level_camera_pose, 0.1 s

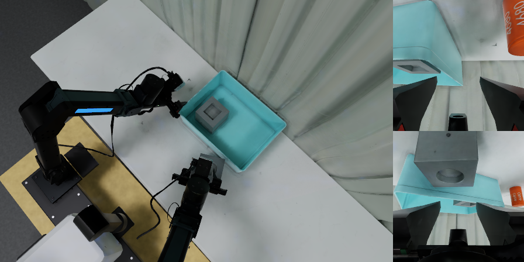R 26 962 164, 24 65 72, -95 1 31, 54. L -61 981 434, 64 67 37, -54 6 84, 62. Camera 1101, 0 96 30, 100 0 0
R506740291524565572405501531054 L485745359564567537446506584062

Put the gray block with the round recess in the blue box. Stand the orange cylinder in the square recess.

R503748295519569570403500526054 L480744361575555537453505588067
